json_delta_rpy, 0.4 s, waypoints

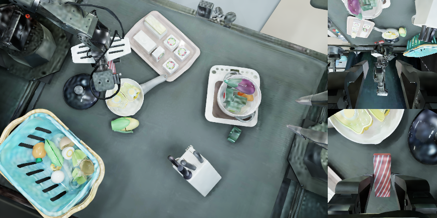R -33 -222 59, 0 -2 -100, 53 -85 2, 25. L -7 242 287, -1 -82 -57, 100 0 -1, 46. Camera 153 38 757, -16 -8 -98, -37 93 -1

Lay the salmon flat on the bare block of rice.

{"right": {"position": {"x": -102.1, "y": 59.2, "z": 7.0}, "rotation": {"roll": 0.9, "pitch": -0.1, "yaw": 30.8}, "grip": 0.00}, "left": {"position": {"x": 0.5, "y": -5.1, "z": -13.6}, "rotation": {"roll": 2.5, "pitch": -1.2, "yaw": 0.0}}}
